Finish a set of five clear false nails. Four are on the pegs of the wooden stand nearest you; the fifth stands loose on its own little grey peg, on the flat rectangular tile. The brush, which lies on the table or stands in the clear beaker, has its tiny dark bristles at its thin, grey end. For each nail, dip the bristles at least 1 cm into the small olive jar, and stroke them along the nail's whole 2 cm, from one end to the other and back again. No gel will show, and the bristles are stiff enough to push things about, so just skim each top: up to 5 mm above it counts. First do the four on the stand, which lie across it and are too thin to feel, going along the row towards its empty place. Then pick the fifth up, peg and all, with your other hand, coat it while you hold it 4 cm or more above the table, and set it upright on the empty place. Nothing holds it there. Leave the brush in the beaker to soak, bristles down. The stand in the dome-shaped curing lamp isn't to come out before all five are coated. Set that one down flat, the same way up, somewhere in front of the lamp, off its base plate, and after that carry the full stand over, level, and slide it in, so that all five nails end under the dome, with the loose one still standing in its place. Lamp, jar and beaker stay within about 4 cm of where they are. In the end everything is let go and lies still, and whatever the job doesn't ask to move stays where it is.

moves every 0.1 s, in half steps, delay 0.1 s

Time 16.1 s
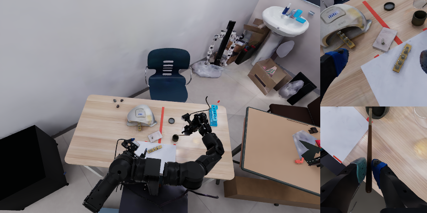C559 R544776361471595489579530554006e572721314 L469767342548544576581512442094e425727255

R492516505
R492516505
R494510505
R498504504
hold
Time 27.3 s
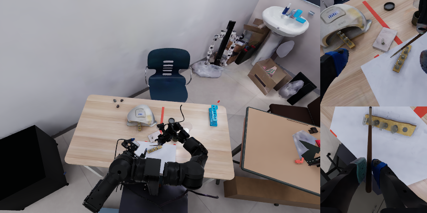C559 R500786345457587477575548545006e556735315 L469767342548544576581512442094e425727255

R503498490504498498495
R505498489504496498495
R503498488504496500495
R505500489504498498495
R501500494
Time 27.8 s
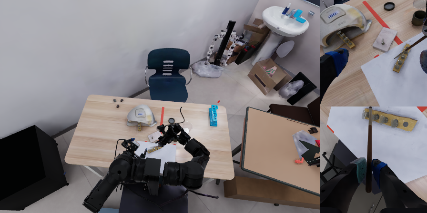C559 R501786343459589479575546548006e558735314 L469767342548544576581512442094e425727255

hold
hold
hold
R502500496502498500495
R503498492
R507500485504496498495
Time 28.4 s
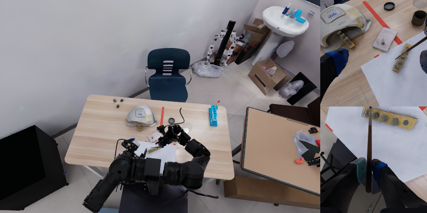C559 R501786342460589479574545550006e559735313 L469767342548544576581512442094e425727255

R508500481506496497495
R508498477508494497495
R508498477508494495495
R506498481506494497495
R504498483504494498495
